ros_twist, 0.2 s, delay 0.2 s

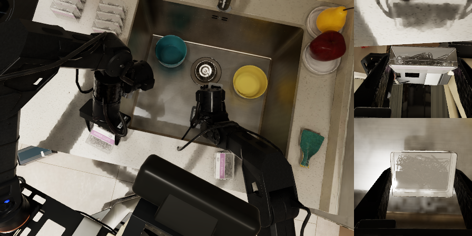R 421 12 76, 38 12 -92, 29 -96 -1, 66. L 209 220 267, -58 -1 -81, 2 -100 -1, 67. Camera 241 33 903, 14 7 -99, 45 -89 0

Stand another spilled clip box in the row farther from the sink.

right_twist: {linear: {x: 0.000, y: 0.000, z: 0.000}, angular: {x: 0.00, y: 0.00, z: 0.00}}
right_gripper: {position: 0.055}
left_twist: {linear: {x: 0.000, y: -0.001, z: -0.005}, angular: {x: 0.00, y: 0.00, z: 0.00}}
left_gripper: {position: 0.054}
